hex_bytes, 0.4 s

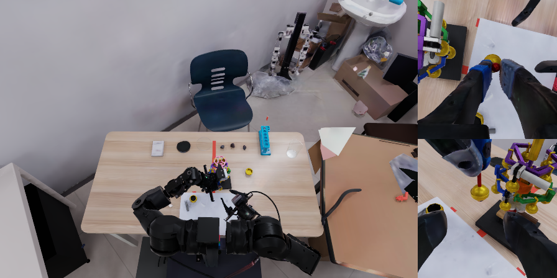R 59 1064 366, -64 22 74, 74 -8 67, 45. L 29 1040 397, 56 82 11, 21 -2 -98, 7. Camera 1249, -1 85 53, 100 2 0

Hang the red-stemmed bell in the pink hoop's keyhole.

7FF80C8CB80A82E80B834800800800800800800FFF
